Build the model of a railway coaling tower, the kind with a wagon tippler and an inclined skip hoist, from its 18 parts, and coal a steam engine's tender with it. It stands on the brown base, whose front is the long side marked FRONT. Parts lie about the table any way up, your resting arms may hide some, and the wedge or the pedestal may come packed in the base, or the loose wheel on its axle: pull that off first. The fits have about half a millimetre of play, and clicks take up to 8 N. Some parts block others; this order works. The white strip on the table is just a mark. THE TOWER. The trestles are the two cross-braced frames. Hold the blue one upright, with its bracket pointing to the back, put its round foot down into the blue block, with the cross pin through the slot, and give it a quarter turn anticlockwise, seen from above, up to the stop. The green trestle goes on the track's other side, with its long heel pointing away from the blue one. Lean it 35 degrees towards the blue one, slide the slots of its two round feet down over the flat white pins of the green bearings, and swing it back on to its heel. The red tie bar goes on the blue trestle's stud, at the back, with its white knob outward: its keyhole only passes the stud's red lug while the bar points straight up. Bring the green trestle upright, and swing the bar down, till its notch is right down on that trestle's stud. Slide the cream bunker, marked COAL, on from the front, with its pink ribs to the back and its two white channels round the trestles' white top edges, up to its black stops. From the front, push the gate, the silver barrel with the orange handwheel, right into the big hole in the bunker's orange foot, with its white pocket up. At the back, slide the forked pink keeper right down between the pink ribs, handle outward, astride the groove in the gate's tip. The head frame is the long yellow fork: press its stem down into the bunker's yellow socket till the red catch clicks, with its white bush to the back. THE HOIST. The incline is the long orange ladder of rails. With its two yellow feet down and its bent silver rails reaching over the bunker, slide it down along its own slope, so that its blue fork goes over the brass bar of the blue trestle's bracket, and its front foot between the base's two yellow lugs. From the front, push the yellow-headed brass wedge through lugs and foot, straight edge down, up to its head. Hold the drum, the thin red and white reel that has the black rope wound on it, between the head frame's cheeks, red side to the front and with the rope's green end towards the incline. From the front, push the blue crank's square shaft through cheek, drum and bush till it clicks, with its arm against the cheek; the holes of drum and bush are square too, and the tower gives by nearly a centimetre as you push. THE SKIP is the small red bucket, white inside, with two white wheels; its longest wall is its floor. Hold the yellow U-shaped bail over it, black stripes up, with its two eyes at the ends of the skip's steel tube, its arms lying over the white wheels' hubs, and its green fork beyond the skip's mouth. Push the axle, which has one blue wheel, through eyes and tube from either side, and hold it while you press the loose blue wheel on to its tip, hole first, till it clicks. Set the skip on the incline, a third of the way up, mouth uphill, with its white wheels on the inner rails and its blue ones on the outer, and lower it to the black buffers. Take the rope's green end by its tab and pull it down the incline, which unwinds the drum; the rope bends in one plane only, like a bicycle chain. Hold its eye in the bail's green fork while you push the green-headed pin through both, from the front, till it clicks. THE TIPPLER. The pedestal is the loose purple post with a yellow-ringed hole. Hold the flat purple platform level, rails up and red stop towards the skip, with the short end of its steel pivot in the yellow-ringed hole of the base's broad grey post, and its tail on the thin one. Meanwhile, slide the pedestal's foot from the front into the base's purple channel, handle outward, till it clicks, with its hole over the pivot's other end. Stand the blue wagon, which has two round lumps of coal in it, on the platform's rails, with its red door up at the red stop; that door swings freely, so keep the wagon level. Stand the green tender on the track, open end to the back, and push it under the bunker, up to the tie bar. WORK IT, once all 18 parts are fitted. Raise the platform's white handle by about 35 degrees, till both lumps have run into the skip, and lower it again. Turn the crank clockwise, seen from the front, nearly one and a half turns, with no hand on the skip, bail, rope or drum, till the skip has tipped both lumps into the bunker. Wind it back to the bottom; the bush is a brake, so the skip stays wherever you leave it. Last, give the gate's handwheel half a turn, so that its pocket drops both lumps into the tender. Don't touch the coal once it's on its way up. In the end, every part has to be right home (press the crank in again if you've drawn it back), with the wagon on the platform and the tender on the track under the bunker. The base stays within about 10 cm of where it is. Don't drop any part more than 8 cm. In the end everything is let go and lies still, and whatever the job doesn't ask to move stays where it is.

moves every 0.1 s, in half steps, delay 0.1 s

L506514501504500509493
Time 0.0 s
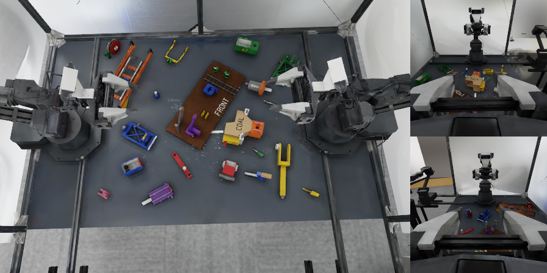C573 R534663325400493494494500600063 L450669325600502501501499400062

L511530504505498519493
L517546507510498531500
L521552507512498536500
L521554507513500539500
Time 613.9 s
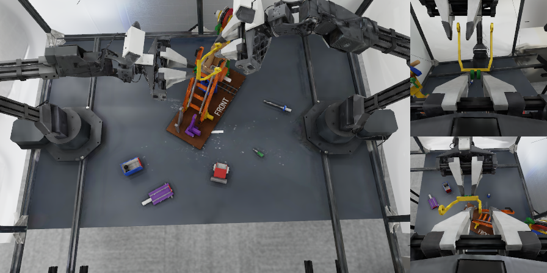C573 R501640343421560508505494600028 L489652336599514497496506400018

R472526501
R478520502
R482518499
R482518499
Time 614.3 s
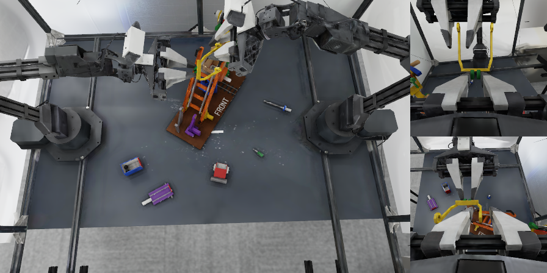C573 R497642344421561508505494600028 L489652336599514497496506400018

R481518501
R483518502
R483518502
R487516502
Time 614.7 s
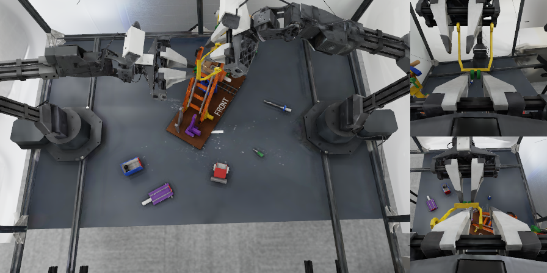C573 R495644344421561507505494600028 L489652336599514497496506400018

R493512501
R496508500
R496510500
R496510500
R495508502
R497508501
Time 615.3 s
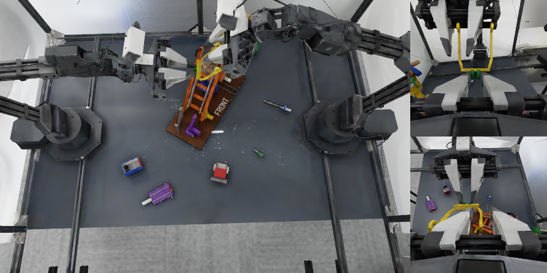C573 R495645344421561508505494600028 L489652336599514497496506400018

R497504501
hold
hold
hold
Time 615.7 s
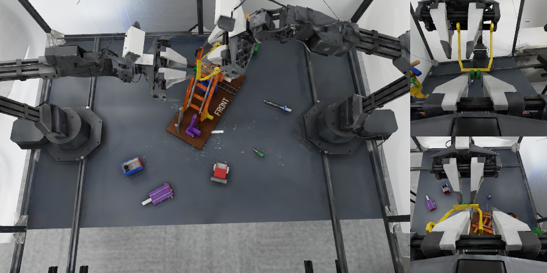C573 R494645344421561508505494600028 L489652336599514497496506400018

hold
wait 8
R503500499500498500472
R500502500500498500472
R500500500497500501486
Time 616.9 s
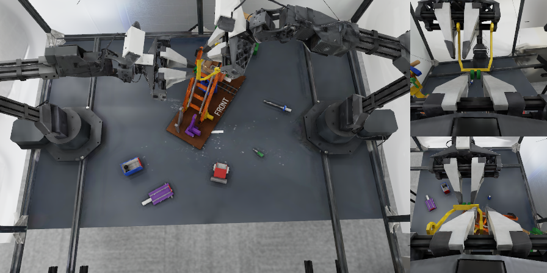C573 R494645344421561507504493600005 L489652336599514497496507400018

hold
hold
hold
hold
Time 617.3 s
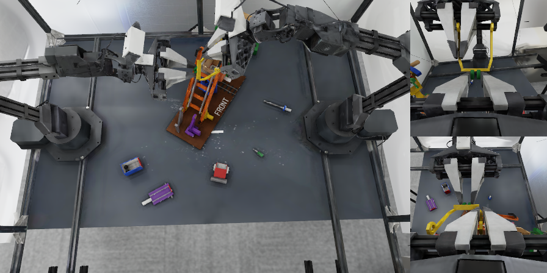C573 R494645344421561507504494600005 L489652336599514497496507400017

hold
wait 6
L500500500500500500514
L500502500500500500510
L500502500500500500508
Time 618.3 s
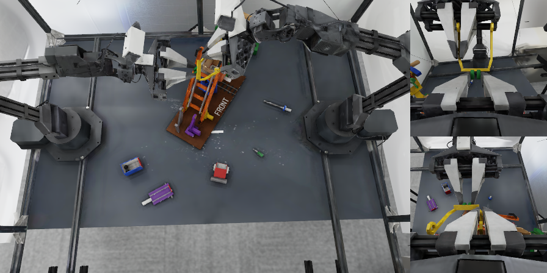C573 R494645343421561506504494600005 L489652336599514497496506400027

hold
hold
R503502502
hold
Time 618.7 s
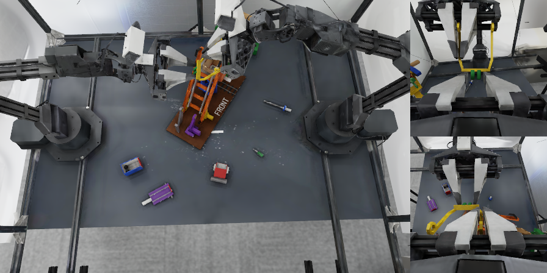C573 R494645343421561506504494600005 L489652336599513497496506400027

hold
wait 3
L482498499
L465496501
L444486519499490497500
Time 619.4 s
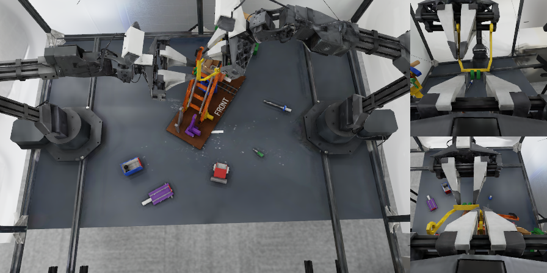C573 R494645343421561506504494600005 L487652335599513496495506400027

L435478539503480495500
L451484534502482497500
R499510497509496496496 L463484546502474497500
R498518495517492491496 L469484560503464499500
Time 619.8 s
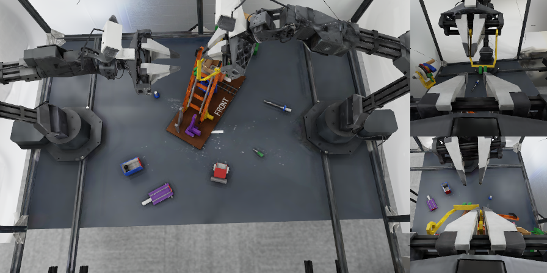C573 R494645344421562507504493600005 L479647341599509507506508401027

R498530487524486486496 L459486573501456503500
R496540479529480482496 L455490573500456504500
R494548478531478478496 L447502566498458512500
R494552478532478476496 L441512561495458518500
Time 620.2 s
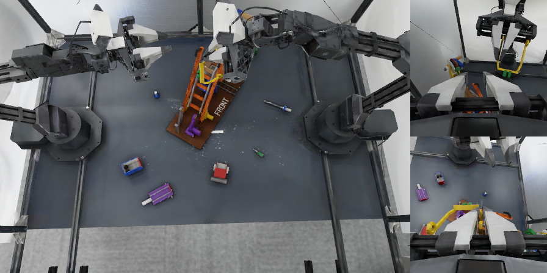C573 R495649342426567511492476597005 L471644354594510533532511406027

R496550482532478476496 L433526550486462522500
R496548482532478476496 L432530540484466525500
R495544484532478476496 L433540522483474530500
R496546482532478476496 L434544511481478533500
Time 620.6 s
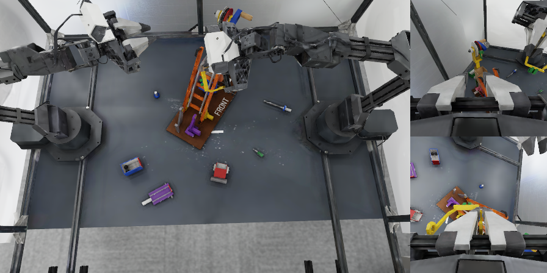C573 R495655340432572514478462590005 L461649361583526549549510413027

R498542483533478477496 L435546493480486535500
R498540483533478477496 L436548483478492536500
R498540483533476477496 L439548470478500536500
R500540484532476476496 L443544463478504536500
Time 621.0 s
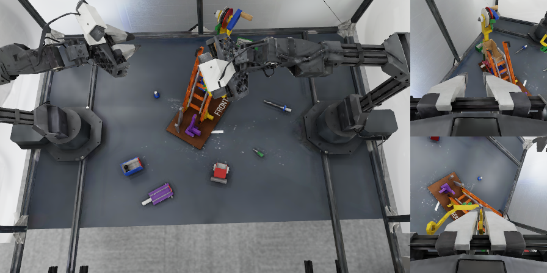C573 R496661338440577522459447574005 L447659359569552550552511416027

R499528490520486484496 L466528474486504522500
R499526490520486484496 L467524468484508521500
R499528490526482482496 L462528458482512524500
R499524490519486486496 L470520467488508518500
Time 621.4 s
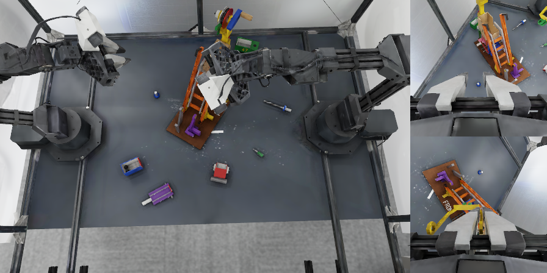C573 R496664337445579527447442562005 L439665353562568540546510412027

R499524486520486484496 L468520464488512518500
R501526489526482482496 L464522450485520523500
R499520490521486487496 L472518464488514518500
R498520487522486485496 L472516459486516517500
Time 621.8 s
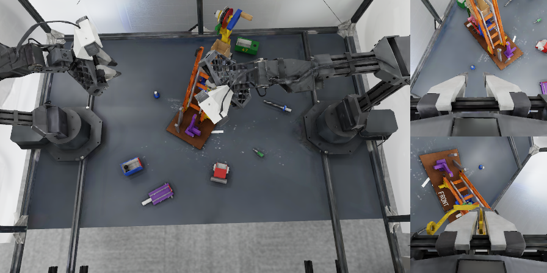C573 R497667336449579532437439549005 L433669345556578528537507407027

R499524490527482481496 L465516448484522521500
R499520490519486486496 L475510463489516515500
R500518488521486487496 L479508468490514513500
R500518491528484483496 L480506466490516510500
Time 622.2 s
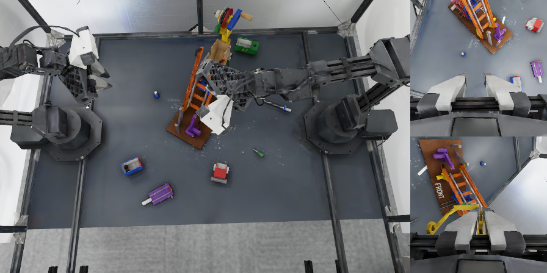C573 R497668335451579537429439537005 L428671339551584517528503404027

R501522487533480477496 L486506476493512508500
R502520485534478476496 L494502490497504505500
R501516487535478478496
R501514487535478478496
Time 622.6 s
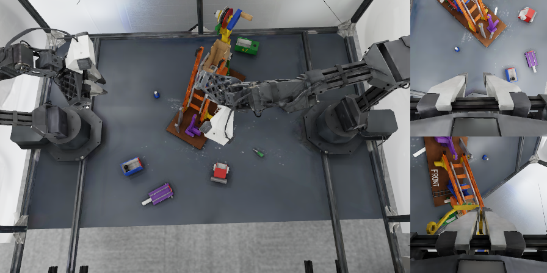C573 R497670334456576547418444514005 L425672335549586511522500402027

R501514487535478478496 L503500502
R501512487535480478496 L505500503
R499508486537480479496 L503500502
R500508484537480479496
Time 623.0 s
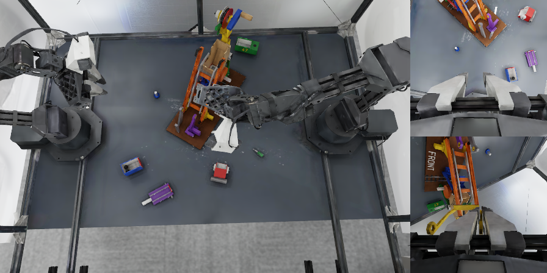C573 R498671332458571556412453492005 L426672335549587511522500402027

R501506482537480479496
R500502484537480479496
R498502483539480479496
R498500478539482479496
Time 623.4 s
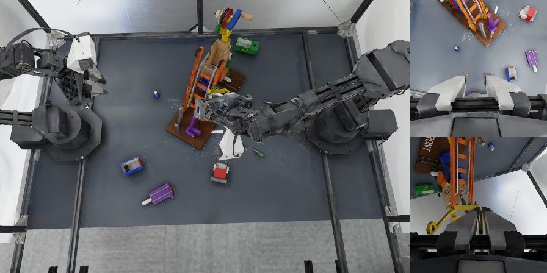C573 R498671329458563565409468472005 L426672335548587511522500402027

R500498479536484481496
R500498479532486484496
R498498483528488486496
R500498484527488488496
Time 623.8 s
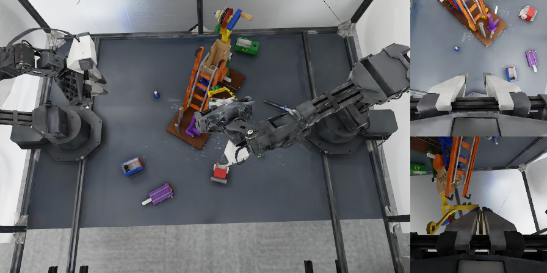C573 R498670326457555572410482460005 L426672335548587511522500402027

R500498484527488488496
R500500488519492490496
R499502493510496494496
R499502497506500497496
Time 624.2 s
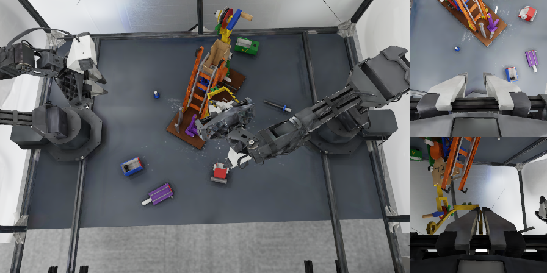C573 R498669325456550574412490454005 L426672335548587511522500402027

R499504497505500498496
R499502497
R497502496
hold
